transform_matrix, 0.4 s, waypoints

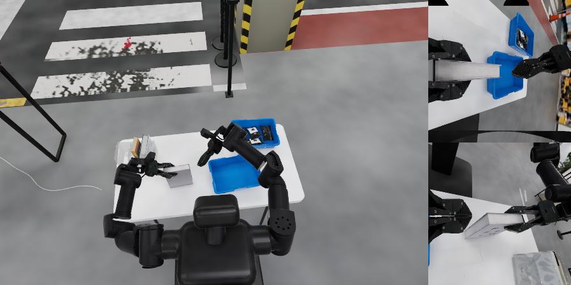R 488 64 224, -38 62 -69, 91 13 -39, 0. L 472 218 184, 9 -80 -59, -99 -12 1, 35. Camera -168 0 1443, 55 -2 -84, -6 -100 -2
right matrix: 0.147 0.912 -0.382 0.488 0.776 0.133 0.617 0.064 0.614 -0.387 -0.688 0.224; gripper: 0.000
left matrix: 0.082 -0.992 0.092 0.472 -0.585 -0.123 -0.802 0.218 0.807 0.012 -0.590 0.184; gripper: 0.035

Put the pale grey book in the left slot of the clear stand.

right matrix: 0.147 0.912 -0.382 0.488 0.776 0.133 0.617 0.064 0.613 -0.387 -0.689 0.224
left matrix: 0.077 -0.993 0.093 0.472 -0.584 -0.120 -0.803 0.218 0.808 0.008 -0.589 0.212; gripper: 0.000
